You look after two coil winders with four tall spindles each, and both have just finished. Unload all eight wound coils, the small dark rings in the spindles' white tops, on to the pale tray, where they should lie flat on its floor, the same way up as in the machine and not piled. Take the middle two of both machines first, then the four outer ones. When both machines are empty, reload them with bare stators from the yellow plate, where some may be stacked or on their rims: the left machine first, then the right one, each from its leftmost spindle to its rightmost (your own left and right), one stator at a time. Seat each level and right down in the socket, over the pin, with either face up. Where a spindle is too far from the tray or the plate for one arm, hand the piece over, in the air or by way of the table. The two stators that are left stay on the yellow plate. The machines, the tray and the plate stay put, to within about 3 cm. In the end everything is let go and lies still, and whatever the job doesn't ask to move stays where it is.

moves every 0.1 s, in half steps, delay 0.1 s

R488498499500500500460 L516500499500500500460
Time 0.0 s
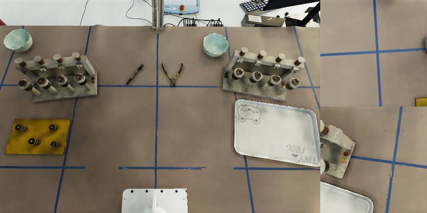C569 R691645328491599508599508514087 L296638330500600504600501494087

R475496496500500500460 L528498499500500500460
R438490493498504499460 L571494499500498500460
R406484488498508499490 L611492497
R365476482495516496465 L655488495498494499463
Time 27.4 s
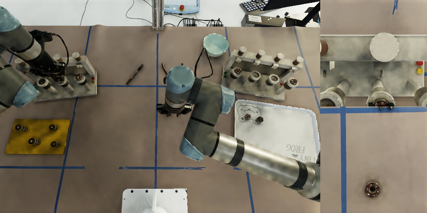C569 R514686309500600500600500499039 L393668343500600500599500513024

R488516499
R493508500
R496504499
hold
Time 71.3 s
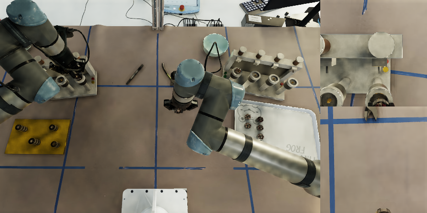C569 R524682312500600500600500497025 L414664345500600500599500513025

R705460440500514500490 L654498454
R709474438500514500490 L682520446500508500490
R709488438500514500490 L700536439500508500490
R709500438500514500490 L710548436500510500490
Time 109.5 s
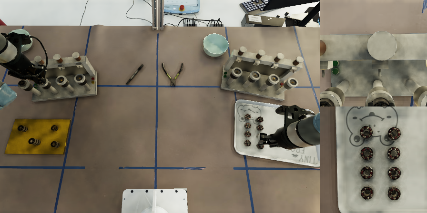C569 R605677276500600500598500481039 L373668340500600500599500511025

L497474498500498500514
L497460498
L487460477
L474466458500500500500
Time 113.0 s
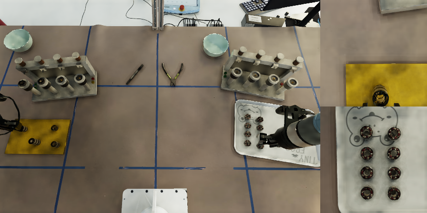C569 R605677276500600500598500481039 L345691293500600499600500499039

L501528511
L502518507501500498460
L502510504500500500460
L502506501500500500460
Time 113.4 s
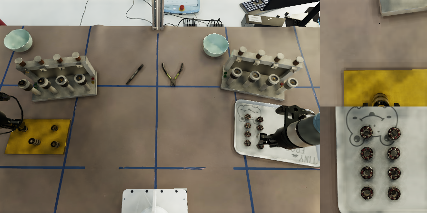C569 R605677276500600500598500481039 L345694295500600500600500499039

hold
L502502501500500500472
L500502500500500500475
L500502500500500500475
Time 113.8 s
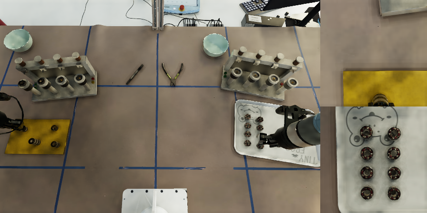C569 R605677276500600500598500481039 L345694295500600500600500499024

L500502500500500500475
L500488500
L500476500
L507442508
L513412515
L543388546500498500490
L571372572500494500490
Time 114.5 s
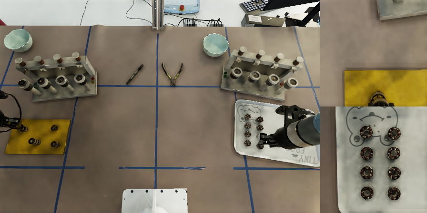C569 R605677276500600500598500481039 L346689296500600500600500499024

L602370601500492500490
L625372623501490498490
L640382637501488498490
L648392646501486498490
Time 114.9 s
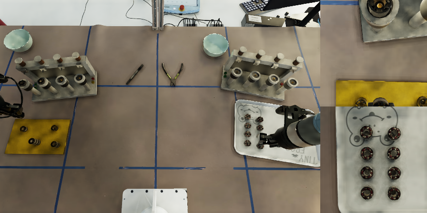C569 R605677276500600500598500481039 L357674306500600500600500502024

L655404653500486500490
L659414657500486500490
L651434651500488500490
L643452642500490500490
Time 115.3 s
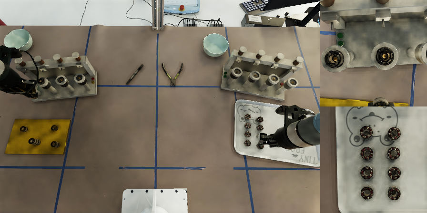C569 R605677276500600500598500481039 L375663324500600500600500508024

L617484614500492500490
L590510589
L559526561
L538538536
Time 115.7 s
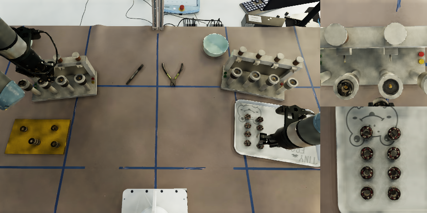C569 R605677276500600500598500481039 L389660339500600500599500511024

L523536520
L513530510
L506522505
L503514502
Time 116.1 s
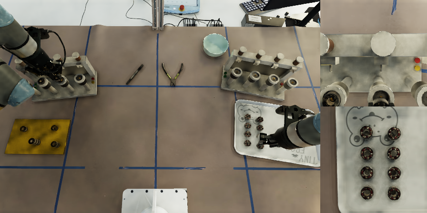C569 R605677276500600500598500481039 L393664342500600500599500512024

L502508501
L502504501
hold
hold
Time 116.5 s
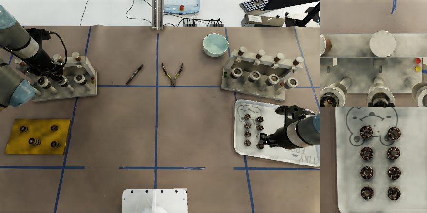C569 R605677276500600500598500481039 L393665342500600500599500512024

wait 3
L500502500
L500506500
L500508500
L500510500
L500512500
L500512500
L499512502
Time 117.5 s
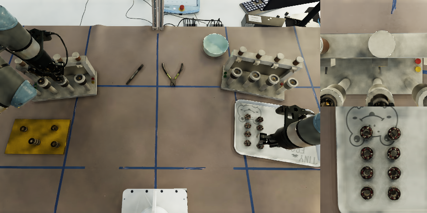C569 R605677276500600500598500481039 L393666342500600500599500512024

L499510502
L500510500
L500508500
L500506500
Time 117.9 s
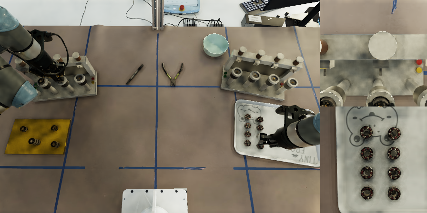C569 R605677276500600500598500481039 L393668343500600500599500512024

hold
hold
hold
hold
L498500499500500500515
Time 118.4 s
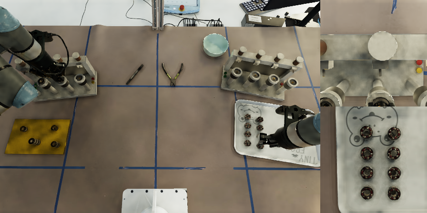C569 R605677276500600500598500481039 L393668343500600500599500512024

L498498499500500500515
L498492499500500500515
L498486499500500500515
L499472494500500500514
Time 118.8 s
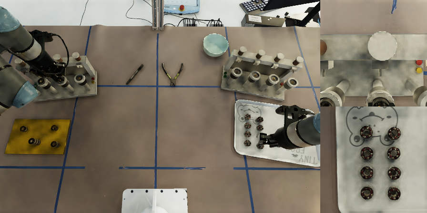C569 R605677276500600500598500481039 L393668343500600500599500512032

L499456492
L494460458
L489470426500502500500
L484498377500506500500
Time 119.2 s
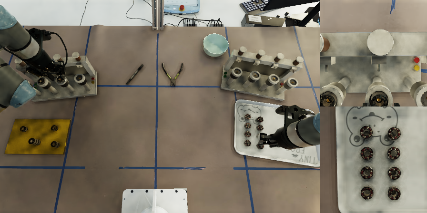C569 R605677276500600500598500481039 L393664341500600500599500512039

L481526337500508500500
L479550307500510500500
L478566292500512500500
L478576285500514500500
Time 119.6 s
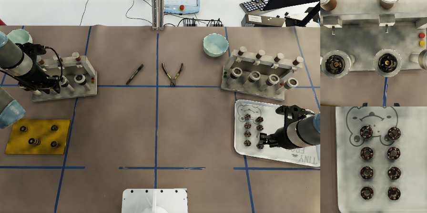C569 R605677276500600500598500481039 L391667324500600500600500509039

L478580282500514500500
L477582283500514500500
L477582286500512500500
L479572310500510500500
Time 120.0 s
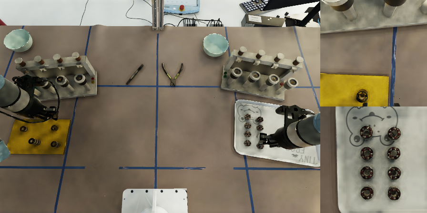C569 R605677276500600500598500481039 L389677298500600500600500503039

L482562333501508498500
L486546371
L488534400
L491520436
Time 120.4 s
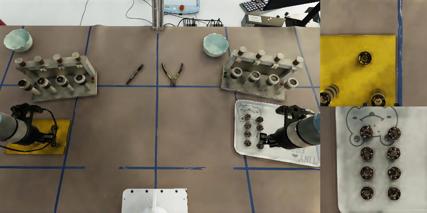C569 R605677276500600500598500481039 L387685277500600500600500499039

L495512461
L496506479
L497502490
L498500496
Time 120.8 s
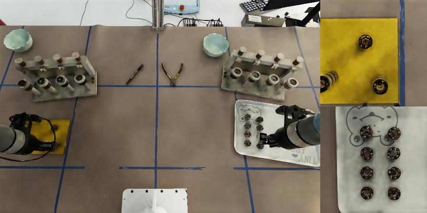C569 R605677276500600500598500481039 L386687271500600500600500499039

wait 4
L501504511
L502510524
L504522538
L504534548
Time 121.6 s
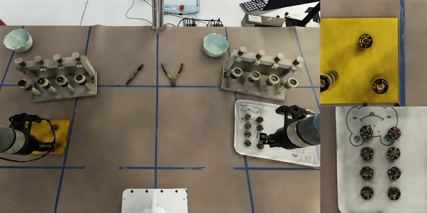C569 R605677276500600500598500481039 L386688271501600500600499499039

L504538541
L501540531
L501534521
L500528513
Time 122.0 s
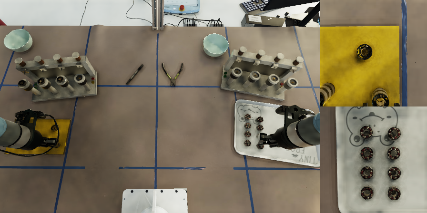C569 R605677276500600500598500481039 L386692276500600500600500499039

L501518508499500502460
L501510506499500502460
L500506503499500502460
hold
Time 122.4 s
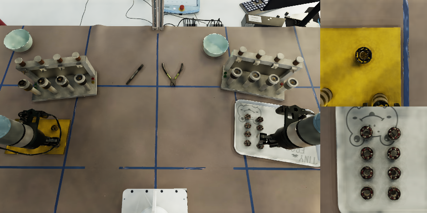C569 R605677276500600500598500481039 L386694277500600500600500499033

L500502503500500500472
L499502502500500500475
L499502502500500500475
L499502502500500500475
L499490502
L499478502
L501454508
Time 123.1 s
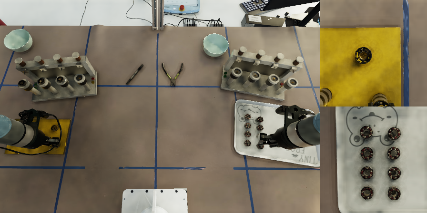C569 R605677276500600500598500481039 L386694277500600500600500499024

L505432514
L518414549500498500490
L531402581500496500490
L547400619500494500490
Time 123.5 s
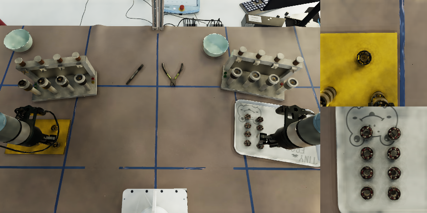C569 R605677276500600500598500481039 L387687279500600500600500499024

L560400649500492500490
L570404669500490500490
L573410681500488500490
L572416689500486500490
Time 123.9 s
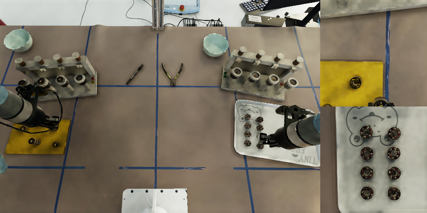C569 R605677276500600500598500481039 L394676295500600500600500502024

L574418693500486500490
L576422694500486500490
L576426694500488500490
L570440679500490500490
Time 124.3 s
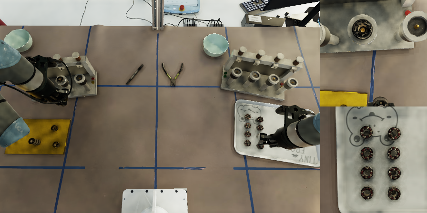C569 R605677276500600500598500481039 L403667318500600500600500508024

L563454661500492500490
L550478629
L539498603
L526514568
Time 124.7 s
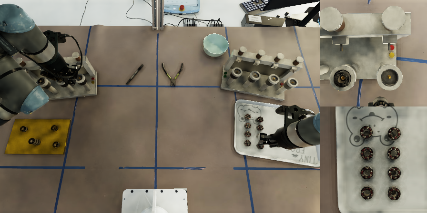C569 R605677276500600500598500481039 L410661337500600500599500511024

L516524545
L509524524
L505520514
L504514508
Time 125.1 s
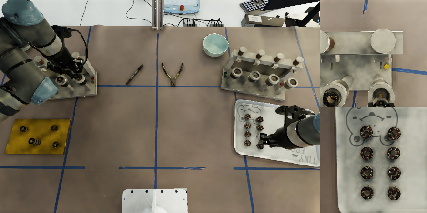C569 R605677276500600500598500481039 L412663344500600499599500512024

L503510502
L503506502
L503504500
hold
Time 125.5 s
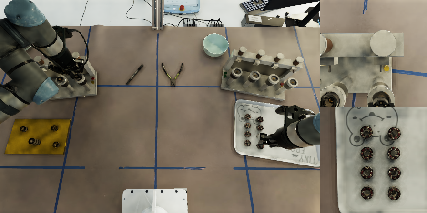C569 R605677276500600500598500481039 L412665344500600500599500512024

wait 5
L499502502
L500504503
L500508503
L502510501
L500510500
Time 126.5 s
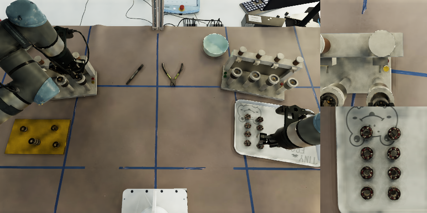C569 R605677276500600500598500481039 L413665345500600500599500512024

L500510500
L499510502
L499510502
L499510502
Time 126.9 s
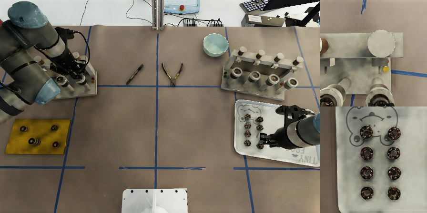C569 R605677276500600500598500481039 L413667345500600500599500512024

L500508500
L500508500
L500504500
hold
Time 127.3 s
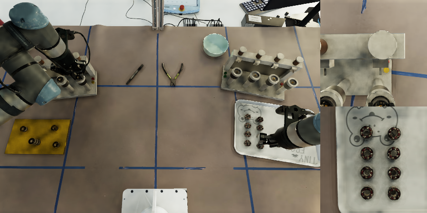C569 R605677276500600500598500481039 L413668345500600500599500512024

hold
hold
hold
L500500500501500498515
L500500500501500498515
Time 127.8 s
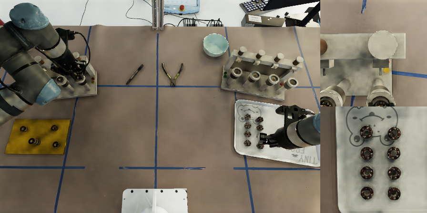C569 R605677276500600500598500481039 L413668345500600500599500512024

L500494500501500498515
L498486499500500500515
L498468496500500500514
L496452495
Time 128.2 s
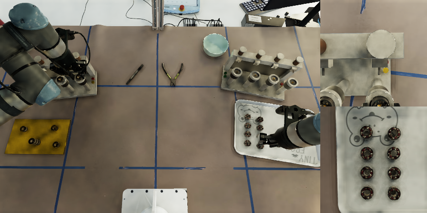C569 R605677276500600500598500481039 L413667345500600500599500512039

L481448475
L470450454
L444480412500504500500
L424508379500506500500
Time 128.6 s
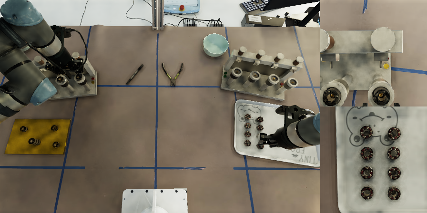C569 R605677276500600500598500481039 L412662342500600500599500512039

L409542352500510500500
L401568334500514500500
L398588327500514500500
L396600323500516500500
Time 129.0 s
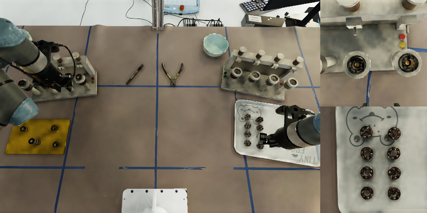C569 R605677276500600500598500481039 L402666326500600500600500508039

L398608327500514500500
L402612332500514500500
L413602353500510500500
L424592372500508500500
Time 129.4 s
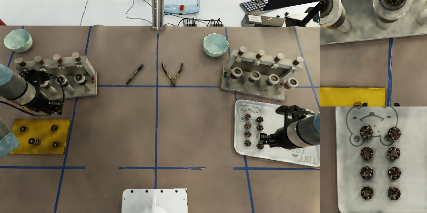C569 R605677276500600500598500481039 L390679305500600500600500502039

L441570402
L454554425
L468536453
L479522471
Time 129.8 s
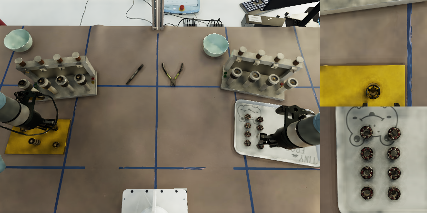C569 R605677276500600500598500481039 L382688292501600500600499499039

L487512485
L493506492
L495504496
L497502498
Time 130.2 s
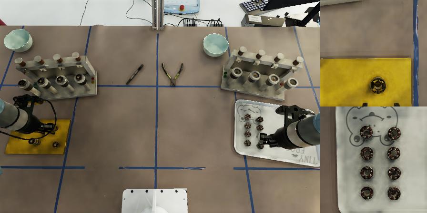C569 R605677276500600500598500481039 L381690290501600500600499499039

hold
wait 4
L500506513
L501512526
L501522538
